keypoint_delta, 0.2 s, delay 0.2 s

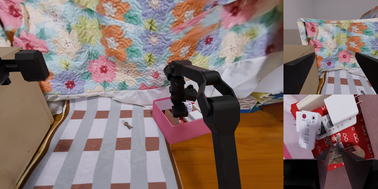R 175 474 580, 18 97 14, -4 15 -99, 21. L -303 124 359, -12 -4 99, 99 1 12, 86. Camera 569, 0 55 84, 100 0 0

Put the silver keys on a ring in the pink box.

R500488500501498520499504481 L500501504500503499500504500
